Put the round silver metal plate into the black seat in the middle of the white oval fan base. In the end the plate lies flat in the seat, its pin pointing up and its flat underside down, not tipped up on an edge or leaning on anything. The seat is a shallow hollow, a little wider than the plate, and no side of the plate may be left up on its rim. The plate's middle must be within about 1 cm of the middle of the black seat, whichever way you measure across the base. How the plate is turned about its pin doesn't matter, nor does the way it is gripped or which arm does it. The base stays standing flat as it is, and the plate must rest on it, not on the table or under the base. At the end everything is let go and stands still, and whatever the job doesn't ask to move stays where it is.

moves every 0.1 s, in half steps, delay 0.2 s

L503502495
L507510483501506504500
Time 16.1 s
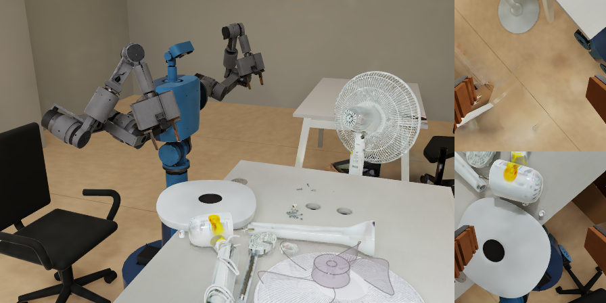C520 R454616584530595493413524456068 L539616813528595489414520453068

L516518463501514506500
L525526443501520506500
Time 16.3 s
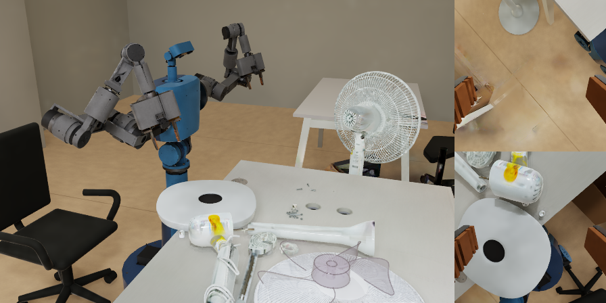C520 R454616584530595493413524456068 L540617812527596488413519455068

L528538426499524508500
L530550414500528510500
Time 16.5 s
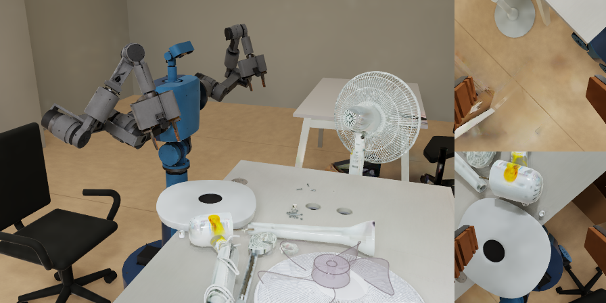C520 R454616584530595493413524456068 L542619805525596486409518463068

L530564402498534511500
L524578389496538511500
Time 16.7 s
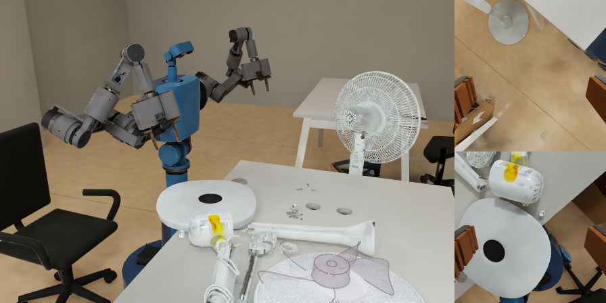C520 R454616584530595493413524456068 L546624796520597483405515473068

L515592382492538513500
L504606376490540514500
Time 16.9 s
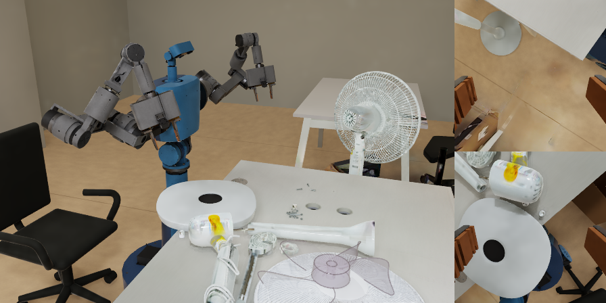C520 R454616584530595493413524456068 L549632784514597479401511487068

L489614372486542514500
L473618373483542517500
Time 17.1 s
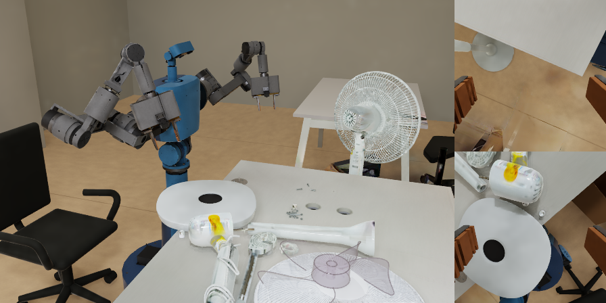C520 R454616584530595493413524456068 L550642770506596473400507502068

L456618378481540517500
L438616382478536516500
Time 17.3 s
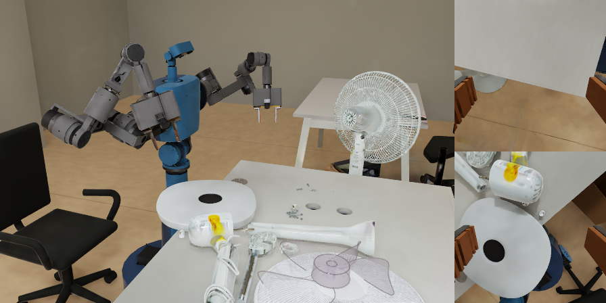C520 R454616584530595493413524456068 L548655756496594466402502519068

L427608390476532516500
L419594400474528516500
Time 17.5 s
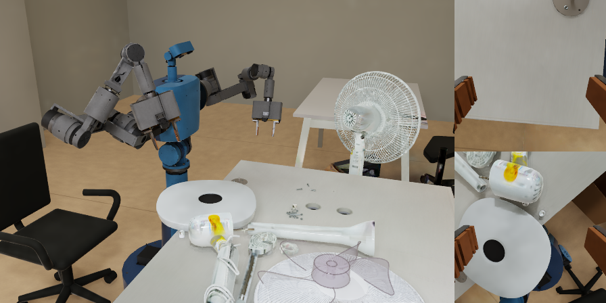C520 R454616584530595493413524456068 L543667742486590459405500533068

L416582410474524514500
L419568424476518512500
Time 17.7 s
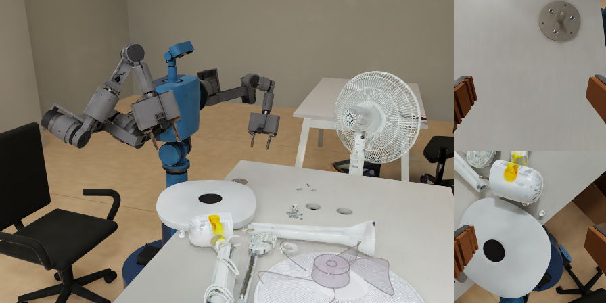C520 R454616584530595493413524456068 L534677731476585452410499544068

L423552438480514511500
L435538450484510511500
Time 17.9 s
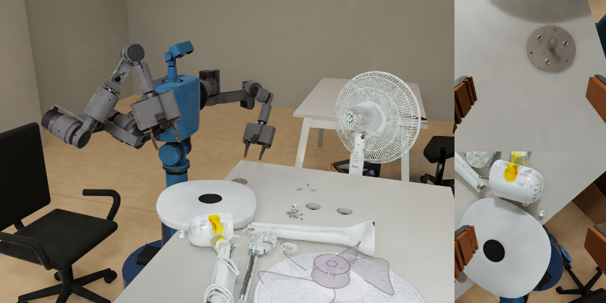C520 R454616584530595493413524456068 L526684722469579446413501550068

L450526466487506508500
L469516483493504505500
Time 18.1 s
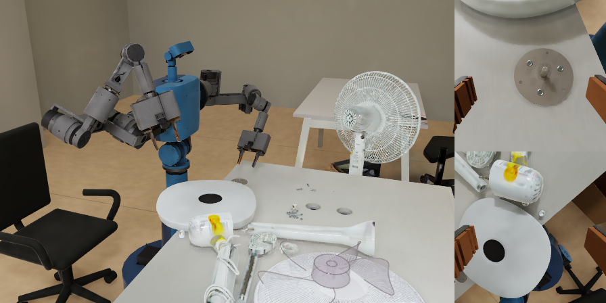C520 R454616584530595493413524456068 L521688718465575443415501553068

L487508494
L494504501
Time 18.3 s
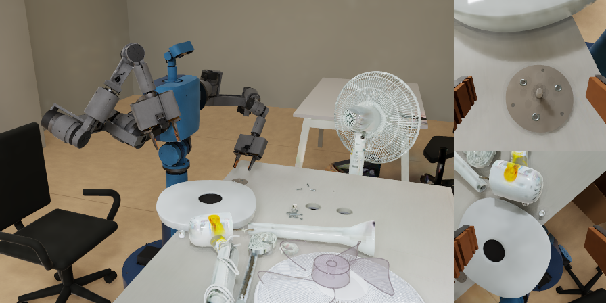C520 R454616584530595493413524456068 L517690714463572441416502555068

L496502503
L496502501
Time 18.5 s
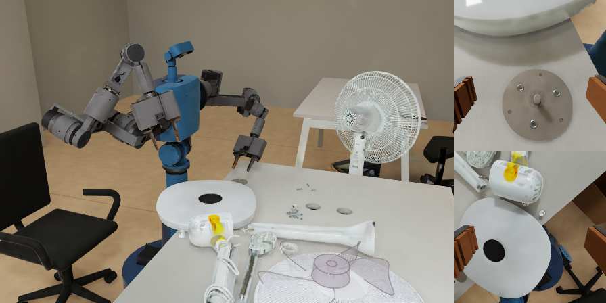C520 R454616584530595493413524456068 L516690714462571441417502555068

L496502501
L496502503
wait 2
L496512499502500500460
L494524499502500500460
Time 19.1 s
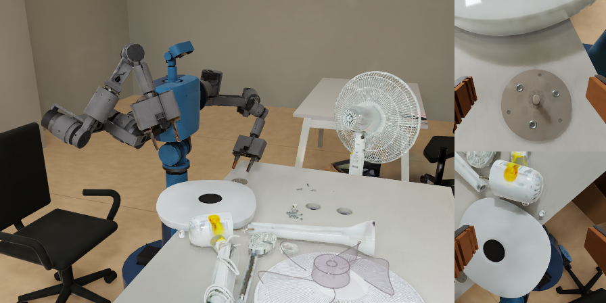C520 R454616584530595493413524456068 L516690714462571441417502555068

L494526499500500500485
L493526497
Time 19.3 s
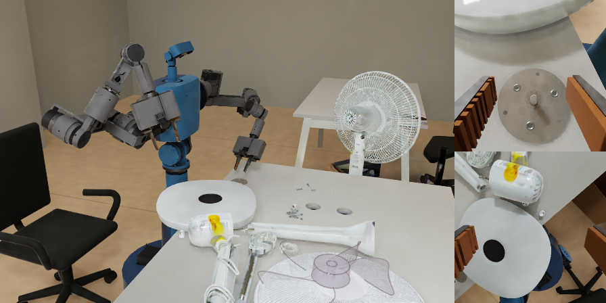C520 R454616584530595493413524456068 L515692714462571441417501555037

L495528497
L496528499
